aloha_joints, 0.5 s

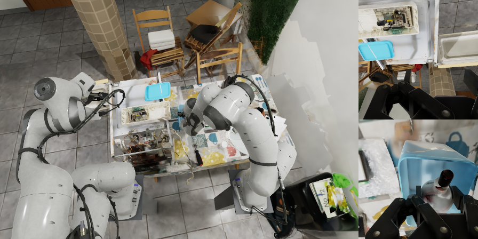R joints 45 43 -10 -127 -3 185 43, 492 -34 116, 29 7 -96, 4 100 9, 55. L joints 4 -63 8 -160 2 127 6, 352 407 593, 49 -2 -87, -1 100 -3, 88. Camera -174 32 1330, 47 -1 -88, -5 -100 -2
[0.063, -1.095, 0.144, -2.798, 0.037, 2.217, 0.101, 0.99, 0.785, 0.757, -0.182, -2.209, -0.050, 3.237, 0.747, 0.62]

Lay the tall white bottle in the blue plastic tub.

[0.063, -1.095, 0.144, -2.798, 0.037, 2.217, 0.101, 1.00, 0.776, 0.898, -0.166, -2.108, -0.027, 3.307, 0.758, 0.17]
